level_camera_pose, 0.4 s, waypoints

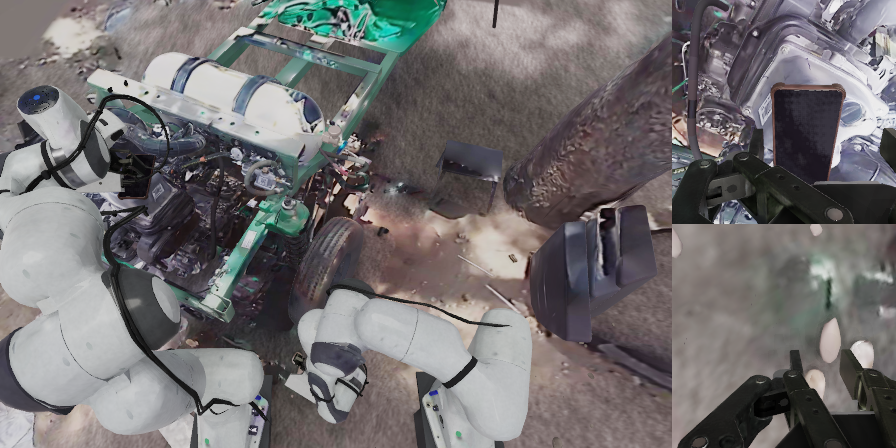R -95 1483 353, -23 96 14, -85 -27 45, 35. L -541 787 651, -8 96 27, -99 -5 -9, 88. Camera 1528, 0 84 55, 100 -1 0
R476871338477596514415473545035 L365697413492596527401495491088

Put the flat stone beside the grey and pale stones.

R486854336487599511413483546035
